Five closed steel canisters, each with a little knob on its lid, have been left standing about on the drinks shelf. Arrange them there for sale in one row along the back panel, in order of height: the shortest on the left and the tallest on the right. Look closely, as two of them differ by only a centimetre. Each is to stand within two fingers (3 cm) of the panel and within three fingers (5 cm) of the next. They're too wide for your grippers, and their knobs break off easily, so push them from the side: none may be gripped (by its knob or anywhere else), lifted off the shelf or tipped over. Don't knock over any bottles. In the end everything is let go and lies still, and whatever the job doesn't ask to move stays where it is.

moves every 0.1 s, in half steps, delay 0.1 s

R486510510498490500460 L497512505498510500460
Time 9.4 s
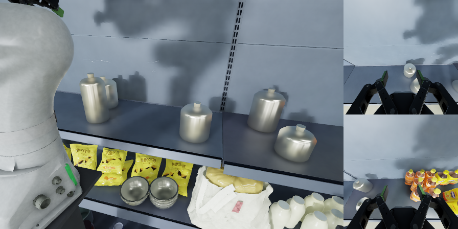C527 R682497359520554582597499477088e599467214 L396498427521553582597498477088e407465260

R472522520496482501460 L494524510496520501460
R445550545484464500460 L477546516494544500460
R424572565473448501464 L461560524491564498464
R414602584451440500480 L424566526492584492479
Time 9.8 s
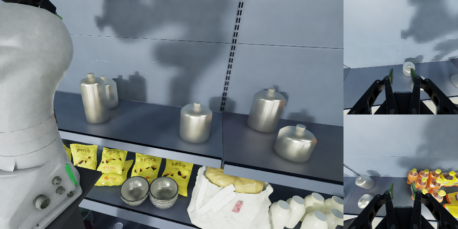C527 R677501361512557581599499487052e604466214 L396504427530554578594497465052e400466263

R418622593433438496488 L395570527491596488488
R428636599420438487500 L401586540487604497500
R437644603416436478500 L419600554484608508500
R424634608437424473500 L470618576486608524500
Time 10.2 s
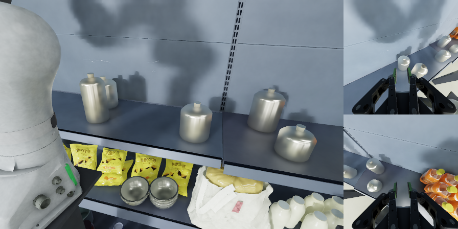C527 R660518373487577562598502519035e623454226 L384517428567553552566490426035e373470279

R411618611460414471500 L509628591489608538500
R394590603490406486500 L545626596492602550500
R382562596515404502500 L562622591496594557500
R379538584528408522500 L565594576498576558500
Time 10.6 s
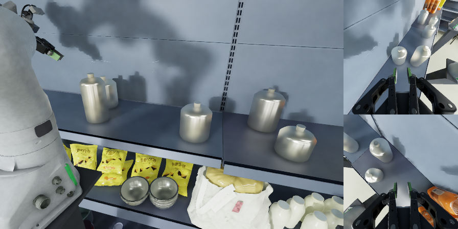C527 R643537389475590536580498560035e640438256 L388539441574566510520492402035e354472316

R377522575534414535500 L559572561500560558500
R383516561531428542500 L538542536500540549500
R385510550529438548500e648598561 L520524522502526541500
R402504529524460547500e628600531 L496510509503512528500
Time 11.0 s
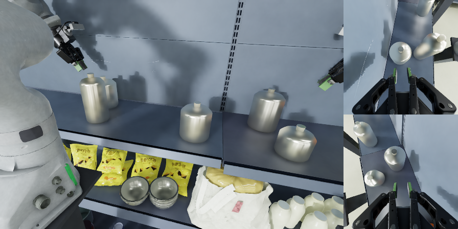C527 R629544399455584531551495586035e653440271 L401550452557582490492493401035e356468342

R419500514518476547500 L483504504502504516500
R446488506514488538500 L479502499502500510500
R466480505511494528500 L484504500
R476474504509498520500 L488504501
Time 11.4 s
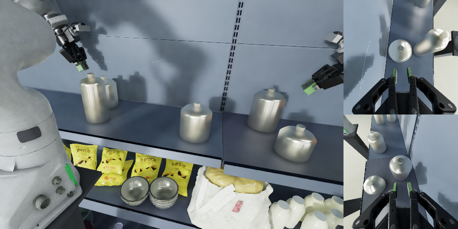C527 R618549402437573528536496593035e667450278 L402551453547587487487492401035e360464345

R478476503508498515500 L490502501
R482480503505498511500 L494500500
R482482503505498511500
R484482502504498509500
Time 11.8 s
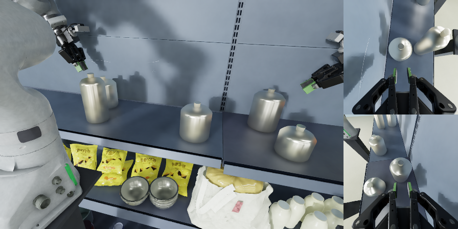C527 R617548402435570529536496593035e669452277 L400552453546588487488492401035e360464345

R486486502504498509500 L504498499
R490490501503498505500 L505498497
R494496500 L505498497
L503500497
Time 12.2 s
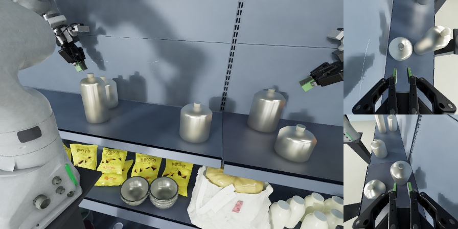C527 R615546402432567529536495593035e671454276 L400552453545588488488493401035e360464345

R501504498
R503504497
R503504497
R503504497
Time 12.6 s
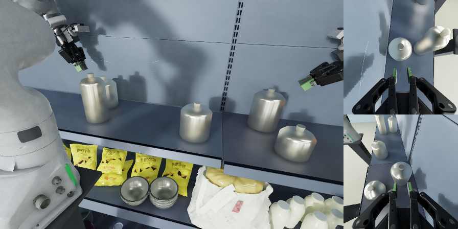C527 R614545402431566530535495593035e672455276 L400552453545588488488493401035e360463345

R504504499
R506504499
R506504499
R506504499
R504520499 L502518500
R502538500 L502534500
R500576500 L504574499
R497606505 L506606500
R492634508 L513632503
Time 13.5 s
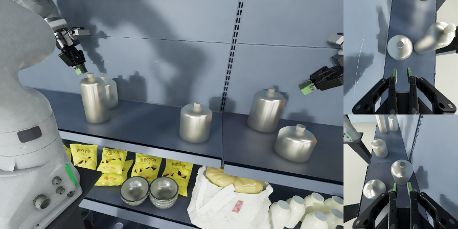C527 R615549401431566529535496593035e672455276 L400555452544589488488493401035e359464344

R488648511 L520646505499500494500
R489642513 L527632508498502492500
R489630515 L529614509498500492500
R479598524 L543580508498500492500
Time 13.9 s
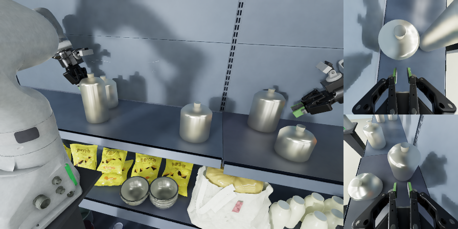C527 R614573400432568528536497593035e676461289 L401577451543589488487493401035e357470349

R470572535 L553552505
R455542542505500503500 L565528502500502498500
R448524546505498503500 L570514501498504500500
R437512551505496503500e511548559 L585510495496508501500
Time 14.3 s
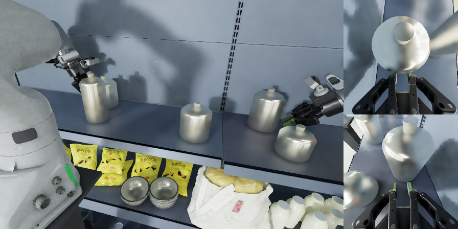C527 R610583401432568528535498593035e679467297 L408584451546588488486494401035e355476352

R429506553503494503500 L599506491496508501500
R411506558500492506500 L612506486497504503500
R400506561498492509500 L619506480499498502500
R390508561499498511500 L620506476499492502500
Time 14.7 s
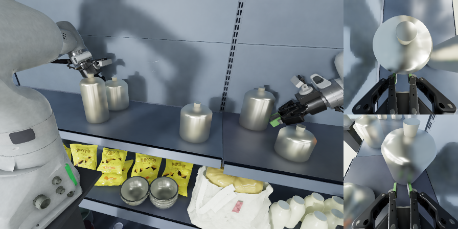C527 R600584405429566525531497595035e679470305 L421585451545588486481494402035e357476357

R383508559499502511500 L614506471497490503500
R380508555499508511500 L610506470497490503500
R381506551497510511500 L607508473497490505500
R381506551497510513500 L601508474496488507500
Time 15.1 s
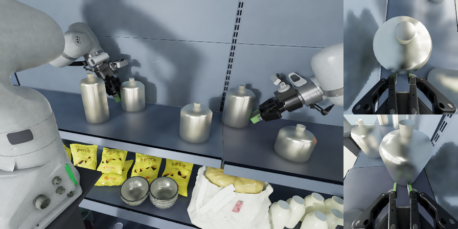C527 R581584412426563523528499596035e676476319 L444584447547587488485495401035e359476362

R381504551495512514500 L595508476496486509500
R383504552495514514500 L581510479496482509500
R381506553495516514500 L572512482497480511500
R387506551497516513500 L556514486497480511500
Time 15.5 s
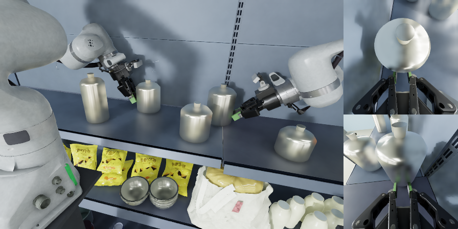C527 R563584416424560524531502595035e671481331 L462583444549587491491495401035e363474367

R392506552497518511500 L548516488497482511500
R401506550497520511500 L537516493499484511500
R409504548497520511500 L530516496499484511500
R421504545497520511500 L520516499498488509500
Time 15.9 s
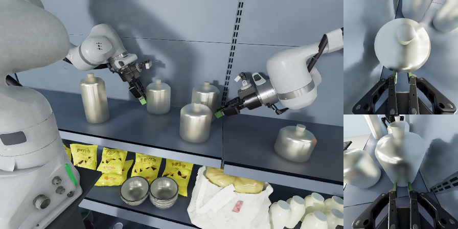C527 R548584421423557528537504593035e664487341 L472583441549587494499494400035e368471372

R428504543496520509500 L513514503498490509500
R438502541498520509500 L484508502498492509500
R446502539498518509500 L459500500500494508500
R453500535498516507500 L443462486501494504500
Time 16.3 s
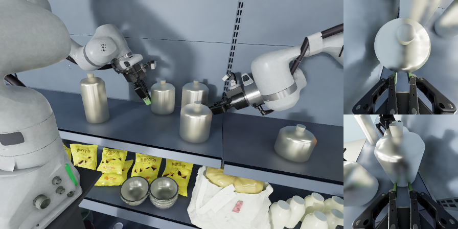C527 R538584424423555533543506590035e658492347 L476583441549587496503494400035e370469373

R460500531498516507500 L435422471504492501500
R487492516499512504500 L450378451505492497500
R511484501501510504500 L466354430503494497500
R544452477504506501500 L470346413501498498500
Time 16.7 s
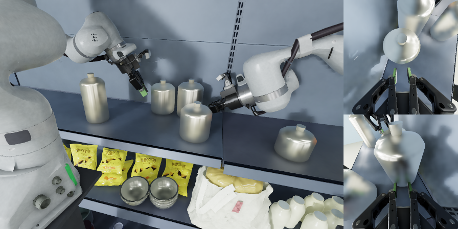C527 R534585426424554536546507588035e654494350 L472573440552586501506498400035e366467364

R568420450508504498500 L468348407499502496500
R586378423513502493500 L449356406497506495500
R599352401519498485500 L435356405493510489500
R598340384521496478500 L414356406492514484500
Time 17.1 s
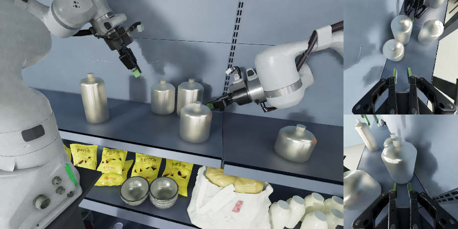C527 R541574422424551540549505587035e662488342 L466546428551586505507502400035e360461335

R596342374520494472500 L402354405490518478500
R585356373516496467500 L382376408489520474500
R575372374510498465500 L365396415491522471500
R553410385500502461500 L356444436491522473500
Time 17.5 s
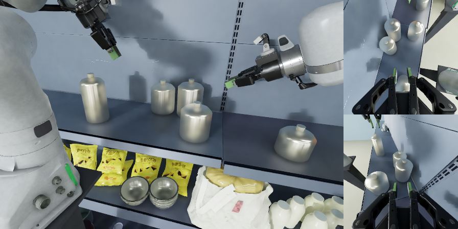C527 R553544408426549546547489588035e670466317 L448528415552585500501500400035e356470311

R536444400493508456500 L356484452492520475500
R507488424484512453500 L382516472492518477500
R482516445477516452500 L404536487491516482500
R447558468466522449500 L433538496493512487500
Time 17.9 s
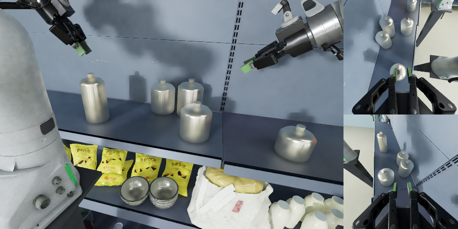C527 R557529394436560547545481587035e659444288 L425526409559581496494499400035e355481297

R418588488459526444500 L453534502494510491500
R394626504448524443500 L475518500494510493500
R374654518442522441500 L487508499495508495500
R412638510452502458500 L493500498495508495500
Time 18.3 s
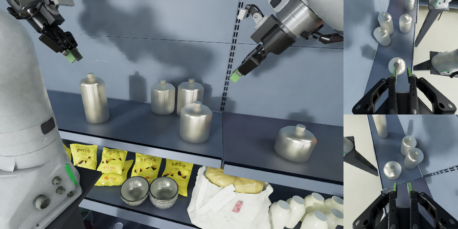C527 R546538386457582537548487587035e630430283 L418532409561579494492498400035e355484295

R455610503466484480500 L495498497495508497500
R505564497484476500500 L495498497495508495500
R531518486495472512500 L496498499495508495500
R530486480500478516500 L498498500497506495500
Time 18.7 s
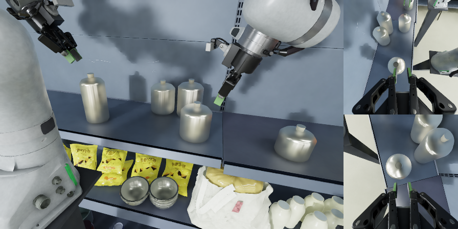C527 R540556386467592519542496591035e608428295 L418532409561579493491498400035e354484296

R522474474501482518500 L502498501497504495500
R505474472500488516500 L504496501
R493478473499492513500 L504496499
R486482479498494509500 L504494499
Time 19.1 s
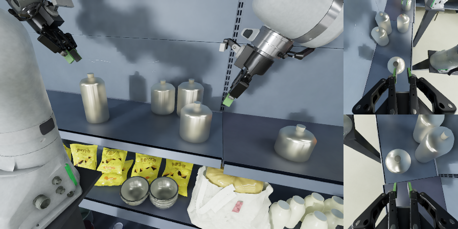C527 R546556385461590517535498594035e612428294 L417532409561578490488496401035e353484298

R485486483498496507500 L503496497
R486488487500498506500e527502499 L503496497
R489488490 L501498498
R490488492
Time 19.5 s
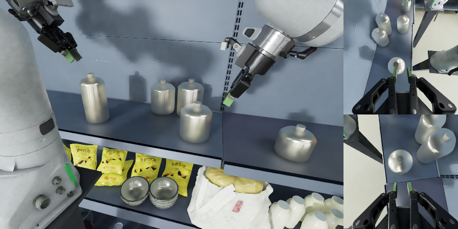C527 R545555383459590516534499594035e614428293 L417532409562578490488496401035e353485299

R495490495
R500492498
R502496501
R503500503
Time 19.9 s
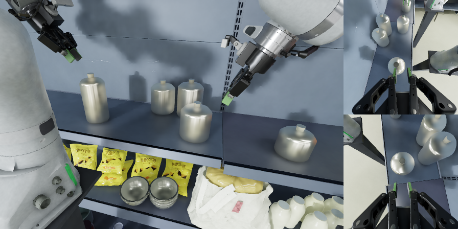C527 R543554382457589515533500594035e617428293 L417532409562578490488497401035e353485299

R503502503
R503504503
R500502502
hold
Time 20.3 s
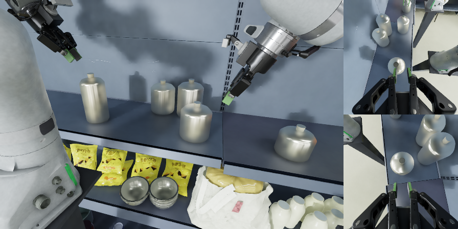C527 R544553382457589516533499595035e618428293 L417531409563577490489496401035e353485298

L503502497
L503502497
R498520499498504499500 L501502498
R497536497496508499500
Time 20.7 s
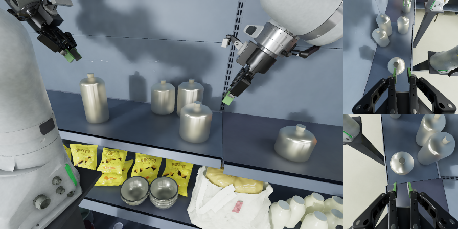C527 R544553382457589516533499594035e618428293 L417531409563577490489496401035e353485298

R497564497496510501500
R496590501496508499500
R500614508500504494500
R501594520503500489500
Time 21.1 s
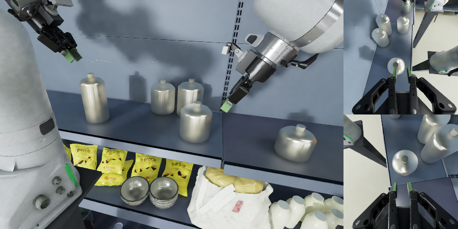C527 R543560378453587514537505593035e613428296 L418531409563577490489496401035e353485298

R498600533505498488500
R490604535506498490500
R488616534504498493500
R473602540504498493500
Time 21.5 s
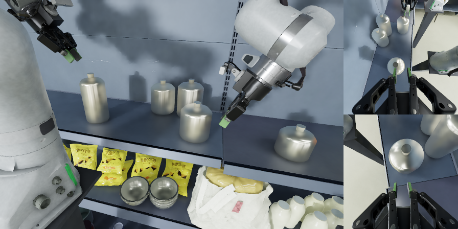C527 R543573378455588515538504592035e595430300 L418532409563577490489496401035e353485298

R456586544504496493500
R439558551505496495500
R429538553
R415524555503500503500
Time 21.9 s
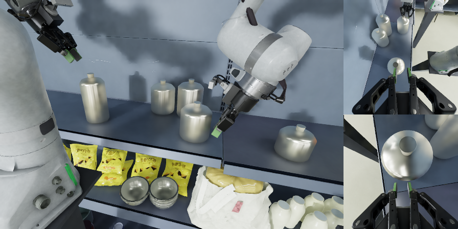C527 R538583381458590514537502593035e577436303 L418531409563577490489496401035e353485298

R403520556499504504500
R387518558497508505500 L485504514502508500500
R379522560495508505500e424558527 L470510526503516495500
R377528560494508501500e423564530 L448524548507528494500
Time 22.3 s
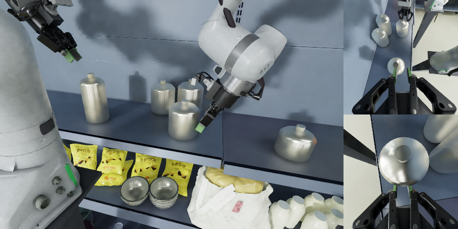C527 R524582387457589516539503592035e570441303 L417531409563577490488497401035e353485299

R379534562494508501500 L431538569507536494500
R380536564494508501500 L436542574505534497500
R382540563494508501500 L450542572504528499500
R379540562492516500500 L468530552502520501500
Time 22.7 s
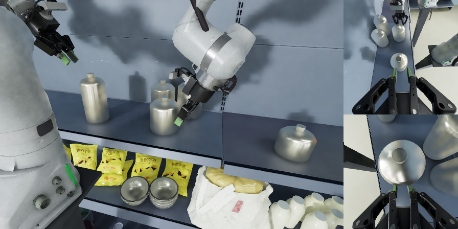C527 R508581394456588516543505590035e563446305 L411534414565575486477501403035e350486305

R377542558492524500500 L475522531501514504500
R376542554492542502500 L477516516501508506500
R375544550494558501500e416600501 L475516508501506506500
R383546550496570499500e412606487 L477516506501506506500
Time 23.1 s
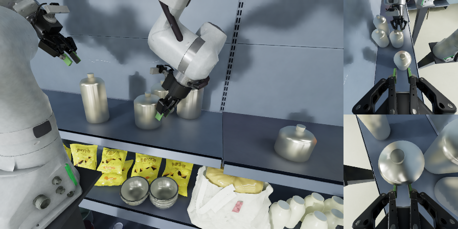C527 R489580402456588520558510581035e553455306 L410536420565574482471502404035e348487313

R389546551498574500500 L477516506501506506500
R401548558498572500500 L483514506501504504500
R412548568500570500500 L491510506
R427548578501568498500 L498506507
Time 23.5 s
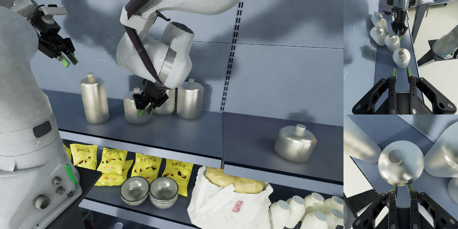C527 R473580408465588533584514553035e543466302 L407538420563575482470502405035e348487314

R434550581500564498500 L501502504
R445552582500558498500 L503500503
R451552585501554496500
R463554584501546496500
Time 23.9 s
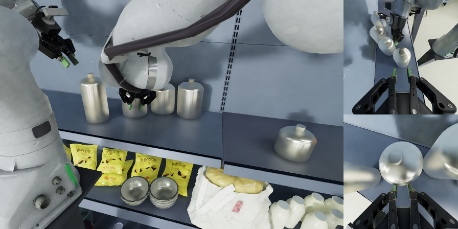C527 R463579419476587543597517520035e535482299 L407538421563576481469502405035e348487315

R471556580499542494500
R481560571499532494500
R490562565497526495500
R497562554497518495500
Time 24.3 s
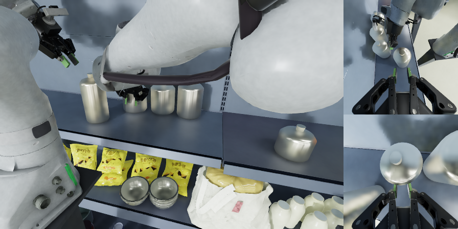C527 R458578429485586549598518497035e533495304 L407538421563576481469502405035e348487315

R503562543496512493500
R504556507496506493500
R504552476494500493500
R515518445493488496500e495458462
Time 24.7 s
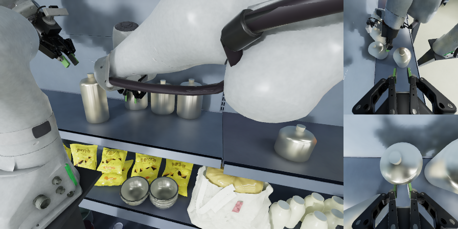C527 R457578435488586550598520490035e534501310 L407538421563576481469502405035e348487315

R527484427492476500500e500408442
R547432424491458504500
R565394422485442508500
R558382396488438511500
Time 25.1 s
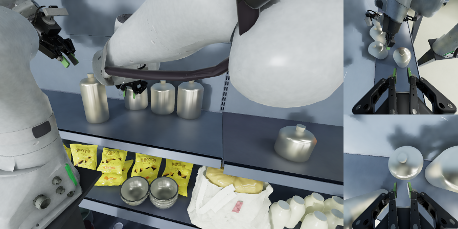C527 R457569432480583553598521503035e535490305 L407538421563576481469502405035e348487315

R542384374495436514500
R527408363496442517500e606312469
R517432366496446517500e609344483
R516462391493456514500
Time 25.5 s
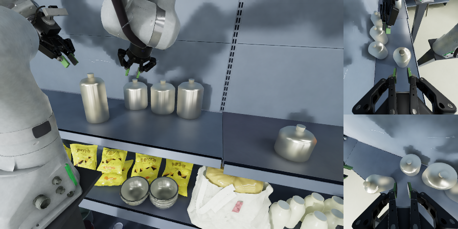C527 R461545422460579546591528531035e545463300 L407538421563576481469502405035e348487315

R515476422494466510500
R513498453495478505500
R507514471497486503500
R501528481496490501500
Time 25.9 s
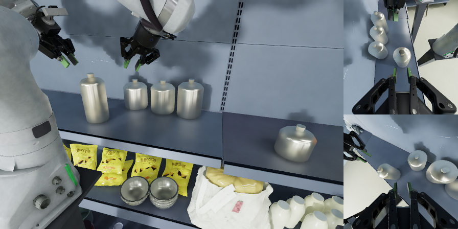C527 R464536412450577539584533543035e556449299 L407538421563576481469502405035e348487315

R496532484496492501500
R495530487496494501500
R495528489499494502500
R496522493
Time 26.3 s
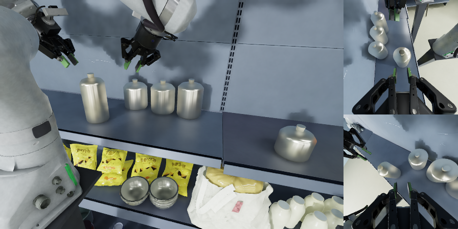C527 R464538411449578537583534544035e557449299 L407538421563576481469502405035e348487315

R498516499
R499508502
R499502504
R499502502
